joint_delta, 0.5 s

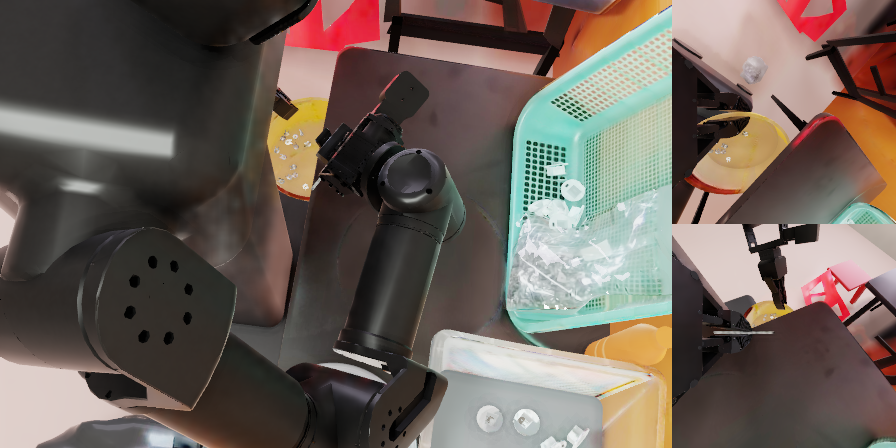R joints -38 -13 79 -101 -105 68 -50, 122 118 63, -22 35 -91, 82 -44 -36, 3. L joints 65 22 -11 -103 57 -12 10, 16 269 -73, 53 -1 -85, 54 -77 34, 7. Camera 178 -295 990, -4 32 -95, 99 13 0

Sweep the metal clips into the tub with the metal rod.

R430464544474564530580497 L557469501605491406382493
